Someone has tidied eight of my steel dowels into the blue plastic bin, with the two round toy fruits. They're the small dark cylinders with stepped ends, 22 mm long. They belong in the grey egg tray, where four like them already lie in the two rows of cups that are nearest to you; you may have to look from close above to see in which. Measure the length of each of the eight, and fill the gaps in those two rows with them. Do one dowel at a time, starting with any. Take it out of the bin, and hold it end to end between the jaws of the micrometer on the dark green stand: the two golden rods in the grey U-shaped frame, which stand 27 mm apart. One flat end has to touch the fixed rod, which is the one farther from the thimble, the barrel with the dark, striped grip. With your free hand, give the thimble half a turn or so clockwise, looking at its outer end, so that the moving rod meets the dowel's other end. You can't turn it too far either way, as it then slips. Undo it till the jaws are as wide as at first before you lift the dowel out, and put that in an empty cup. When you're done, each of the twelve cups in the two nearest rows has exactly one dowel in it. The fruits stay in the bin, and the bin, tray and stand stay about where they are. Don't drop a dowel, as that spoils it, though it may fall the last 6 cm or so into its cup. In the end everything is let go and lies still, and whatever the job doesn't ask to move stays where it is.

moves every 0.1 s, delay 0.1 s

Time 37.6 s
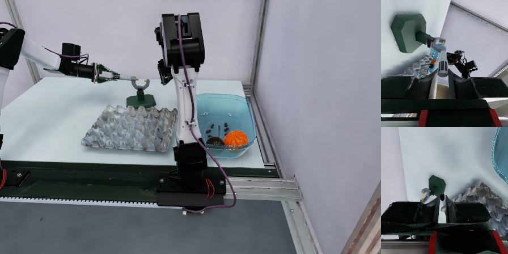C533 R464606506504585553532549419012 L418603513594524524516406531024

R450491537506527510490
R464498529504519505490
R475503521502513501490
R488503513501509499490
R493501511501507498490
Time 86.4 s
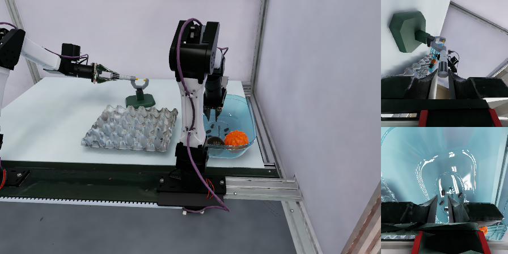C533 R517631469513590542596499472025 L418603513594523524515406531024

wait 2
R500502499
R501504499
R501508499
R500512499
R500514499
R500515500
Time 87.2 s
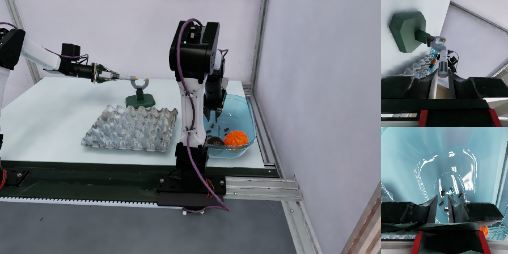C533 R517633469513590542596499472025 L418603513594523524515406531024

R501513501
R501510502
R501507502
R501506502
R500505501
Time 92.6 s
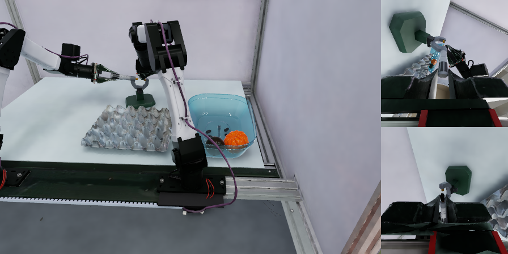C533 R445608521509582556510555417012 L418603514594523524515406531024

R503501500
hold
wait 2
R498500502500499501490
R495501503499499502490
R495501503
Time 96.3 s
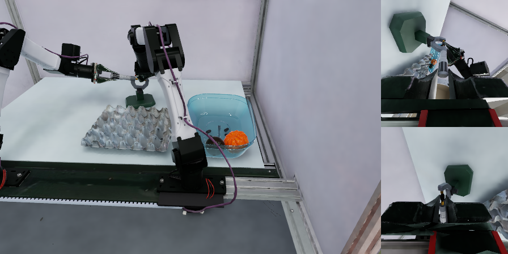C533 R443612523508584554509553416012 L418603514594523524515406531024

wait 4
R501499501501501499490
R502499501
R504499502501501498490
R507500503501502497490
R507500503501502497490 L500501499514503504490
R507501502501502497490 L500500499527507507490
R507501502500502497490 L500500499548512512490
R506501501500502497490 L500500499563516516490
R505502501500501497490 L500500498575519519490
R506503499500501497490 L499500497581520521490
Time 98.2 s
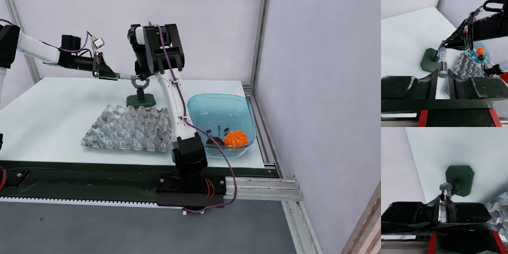C533 R444611524510583555509554417012 L418605514595523523529472409024

R501503498 L499497492582522522490
R501503498 L499497492577521520490
R500502498 L499497492572520519490
R500501498 L499497492565519517490
L499497491560517516490
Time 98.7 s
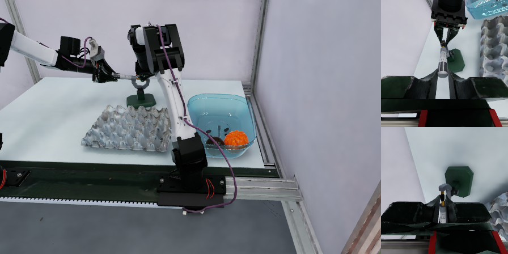C533 R445612524511583555510554416012 L418606515594525523504559419024

L499498491554516514490
L499498491551515513490
R498499499 L499498490547514512490
R496499498 L499499490545514512490
R495499498 L499499490542513511490
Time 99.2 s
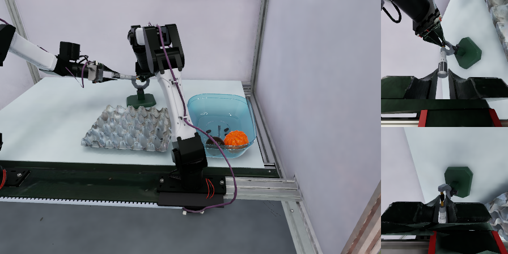C533 R445612523511583554510553416012 L417606516594526523483593467024

R495499498 L499499490540512510490
R497499498 L499499490528510507490
R497499499 L499500490518508504490
R497499499 L499500490509506502490
R497499499 L499501490505505501490
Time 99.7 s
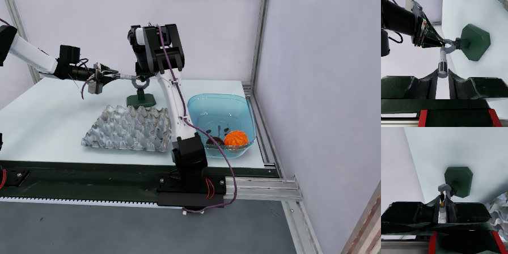C533 R445612523511583554510554416012 L417606517593527525472596498024

R497499499 L498501490503505500490
R497499499 L499501489502505500490
R497499499 L498501490501504499490
R497499499 L499501490499504499490
R498499499 L499501491498504499490
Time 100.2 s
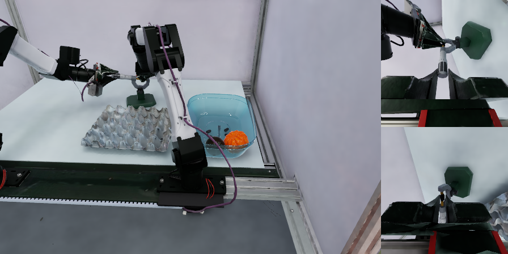C533 R445612523511583554510554416012 L417606517593527526471596505024

R498499499 L499501491496504499490
R498499499 L500501491496504499490
R498499499 L501501490496504499490
R498499499 L502501490495504499490
R498499499 L502501490496504499490
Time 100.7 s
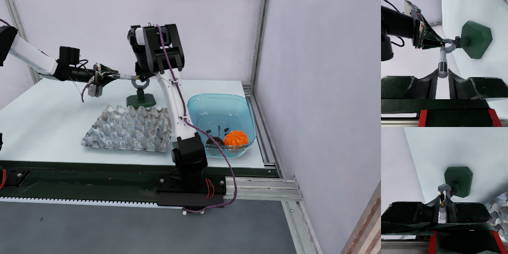C533 R445612523511583554509553416012 L417606516593527526471596505024

L502501491496504499490
L502501492496503499490
L501501494496503499490
L501501495497502499490
L501501496497502499490
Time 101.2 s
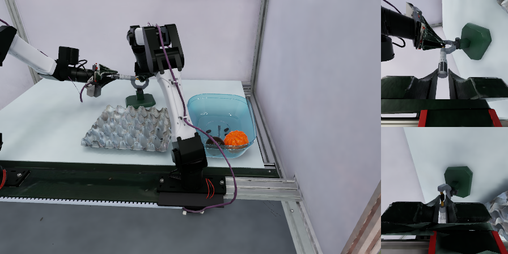C533 R444612523511583554510553416011 L417606515593526524472596505024

L501501496497501500490
L501501497
L501501497
R502499501 L501501498
R502499501
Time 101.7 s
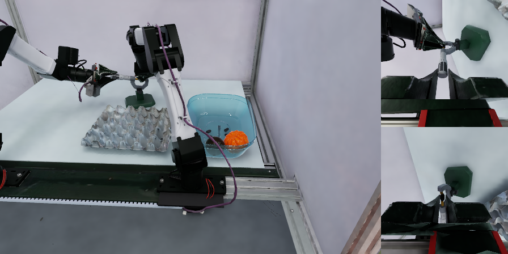C533 R444612523511583554510553416011 L416606515594527523472596503024

R502499501
R502499501
R502499501
R501499501500499501490 L501501500486497496490
R500499501 L501500500472493493490
L501500500451488488490
R499499500 L502500501436484485490
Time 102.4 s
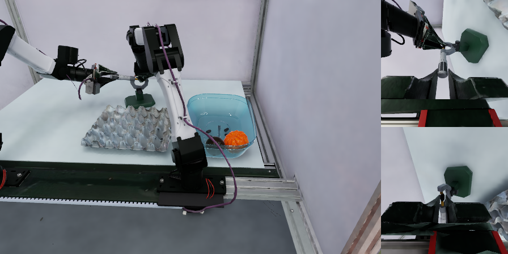C533 R443612523510584554510553416012 L416606514594526521477596484024

L502500502424480482490
R500498501 L502500504419478482490
L501500504416477481490
R499498501 L501500505414476481490
L500502506413476481490
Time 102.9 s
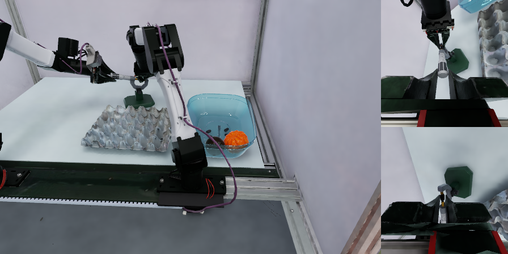C533 R443612522509584554510553416012 L417605511595524520507547412025

L501502507413476480490
R501498501 L503501506414477479490
R502498502 L505498506416477478490
R502498502 L506497507416477478490
R502498502 L506497507416477478490
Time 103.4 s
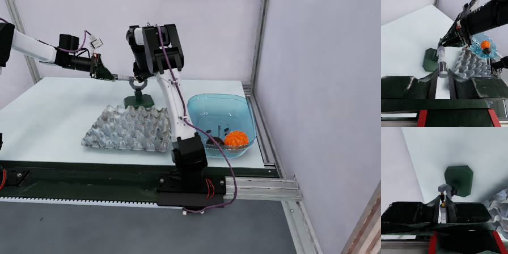C533 R442612522508584553511552416012 L416604510594524522532447422024

R502498502 L506497508416477479490
R502498502 L505498509417477479490
R502498502 L505498512427480481490
R502498502 L504499514437481483490
R502497501 L503499517459485489490
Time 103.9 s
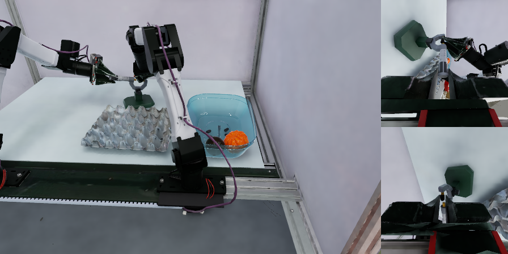C533 R442612522508584554511553416012 L418603509595525520523403509024

R502497501 L502501518477488494490
R503492498 L501503518490492497490
R504488494502501501490 L500504518497493499490
R510479484501500500490 L500504518501494500490
R515471473 L499505518503494500490
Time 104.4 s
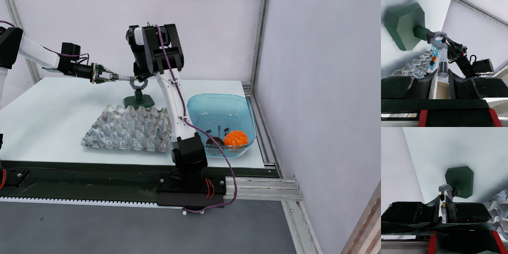C533 R443611521509583554511553416012 L418602509595525520517407533024

R520473452495497496490 L499504517504495500490
R523481434490494491490 L500504517505495501490
R523499420483491486490 L500503516506494502490
R520515412478489482490 L501502515506494503490
R517527408474487479490 L502501514506494503490
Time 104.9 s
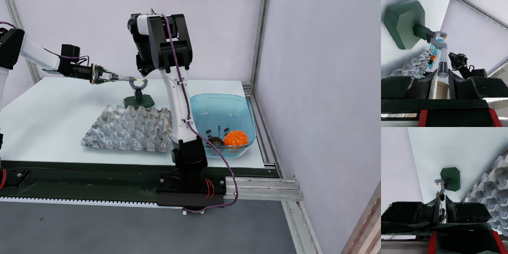C533 R452600503514585551518549415012 L417602510596522518515407534024

R513532405473486478490 L502501514506494503490
R514532403473486477490 L502501513505494503490
R518529403473487477490 L502501511505495503490
R520526407476489479490 L501501511504495503490
R521525410478490481490 L501501510504495503490
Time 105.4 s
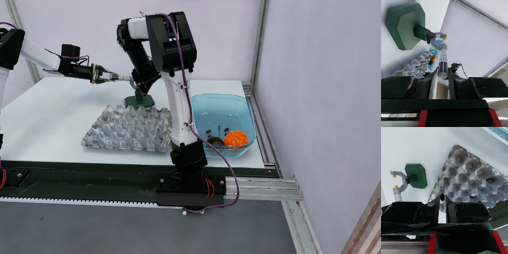C533 R454608472528590532542519411012 L417603511596522519515407533024

R521525421483494485490 L501501509504495503490
R519524431487497489490 L501501508504496502490
R516522449492500493490 L501501507504497502490
R513522462494502495490 L501500504503498502490
R510518474495503496490 L501500502
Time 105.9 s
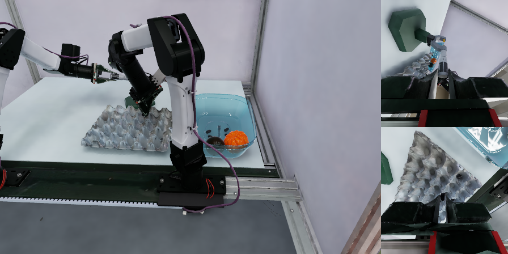C533 R459616450536590524550504413012 L417603513594524524516406532024

R507517482496502497490
R505513486497502498490 L501500498
R505512487497501498490 L501500497
R504509488497501498490 L501500497
R504508488496501498490 L501500497
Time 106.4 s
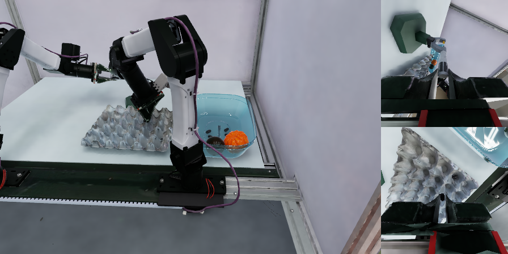C533 R459618448536590524549504413012 L417603514594524525516406530024

R505507488496501497490 L501500497
R505507487496501497490 L501500497
R505507487496501497490 L501500497
R505507487496501497490 L501500497
R506506489496501497490 L501500497
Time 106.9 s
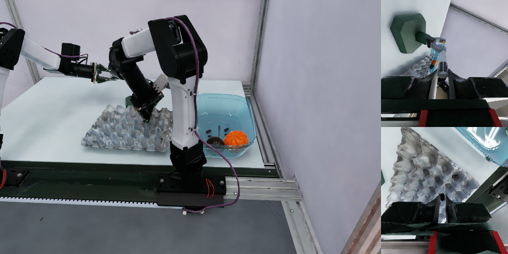C533 R459619447536590524549503413012 L417603514594524525516406530024

R505504492496501498490 L501500497
R504502494497501498490 L501500498
R503502495497500499490 L501500498
R502501496 L501500497
R501501497 L501500498
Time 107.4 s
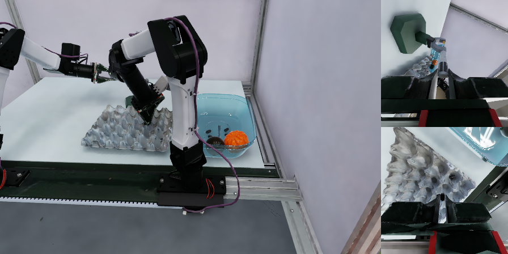C533 R460620446538590522548501412012 L417603514594524525516406529024

L501500498
L501500498
L501500498
L501500498
R499507500 L501500498
R499513500 L501500498
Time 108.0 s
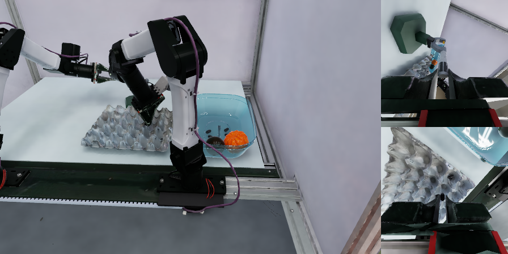C533 R460620445538590521548500412012 L418603514594524525516406530024

R499519501 L501500498
R497523503 L500501498
R495520506 L500500498
R494517507 L500501498
R493511508502500501514 L501501498
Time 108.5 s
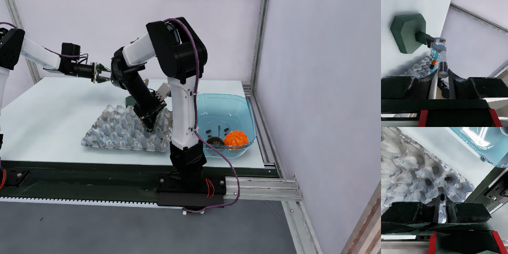C533 R462626444539590519548498412012 L418603514594524525516406530024

R494508507502500501507
R495506506501500501506
R496505505
R496505505
R496505504
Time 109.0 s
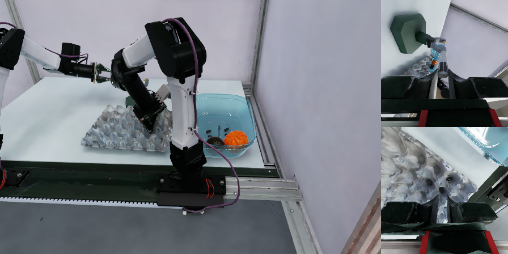C533 R461627444539590520548499412018 L418603514594524525516406530024

R497505504
R497495502
R497486501
R499469499
R501454499
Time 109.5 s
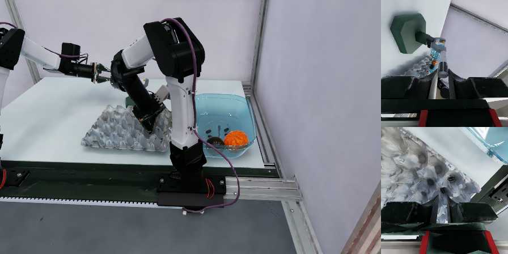C533 R460627445538590520548499412018 L418603514594524525516406530024

R518455502501498500500
R538462503
R565473507499493498500
R583482512499489497500
R591491514498483496505
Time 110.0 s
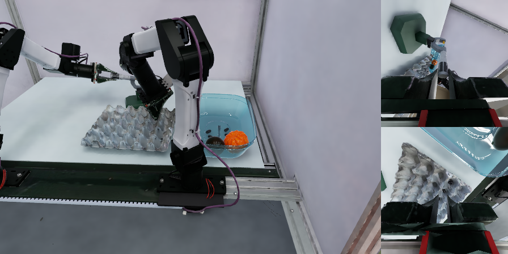C533 R474615449537591520547501412018 L418603514594524525516406530024

R589493519500478497505
R585494524502475497506
R582495528503473498500
R578502530503472498500
R576508532504472498500
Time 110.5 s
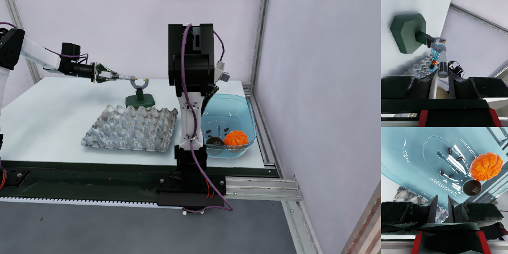C533 R510615453535591522558497419025 L418603514594524525516406530024

R563522530504476498500
R551532528504480498500
R532531524505484498500
R522525523507489498500
R514514521508492497500
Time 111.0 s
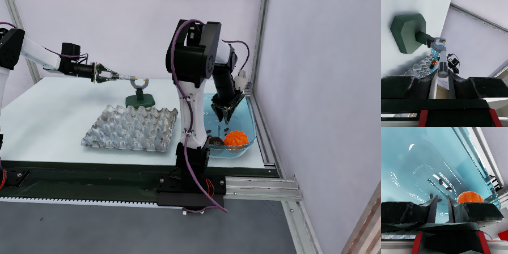C533 R528628457529593524572496430025 L418603514594524525516406530024

R512508518508496497500
R509503515507497497500
R507501513506498498500
R506499511506499499500
R506498510505499499500
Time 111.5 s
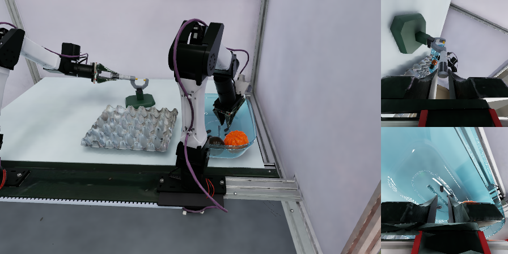C533 R529631460529591528574497433025 L418603514594524525516406530024

R505497508505500499500
R505497508504500499500
R505497508504500499500
R504497507504500499500
R503497505
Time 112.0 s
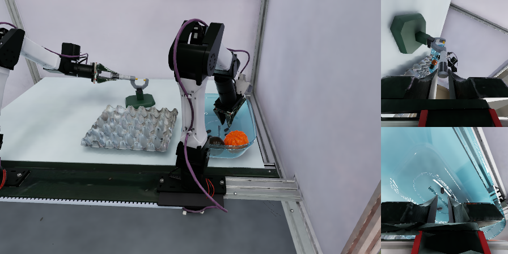C533 R530631461529591531574499433025 L418603514594524525516406530024

R501498503
hold
hold
hold
hold
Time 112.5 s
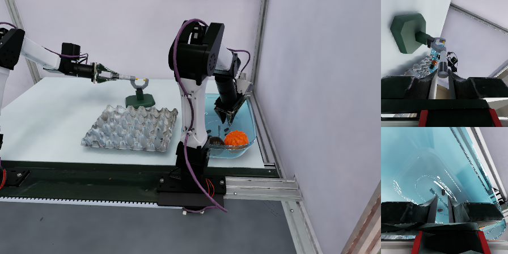C533 R531631462530590532574499433025 L418603514594524525516406530024

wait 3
R501501500500498500500
R501503501500497500500
R501507501500497500500
R500511502
R500514502
R500515503
R501514503
